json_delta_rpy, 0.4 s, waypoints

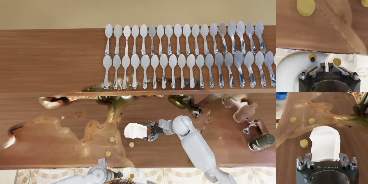R 402 -84 37, 12 68 -73, 98 -17 0, 75. L 173 54 -69, 9 -36 -93, 4 -93 36, 8. Camera 40 -43 1380, 43 -2 -91, -5 -100 0

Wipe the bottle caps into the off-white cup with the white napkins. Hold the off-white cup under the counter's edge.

{"right": {"position": {"x": 10.6, "y": 5.3, "z": -0.7}, "rotation": {"roll": 0.0, "pitch": 0.0, "yaw": -0.1}, "grip": 0.34}, "left": {"position": {"x": 0.0, "y": 9.2, "z": 0.4}, "rotation": {"roll": 0.0, "pitch": 0.0, "yaw": 0.5}, "grip": 0.00}}
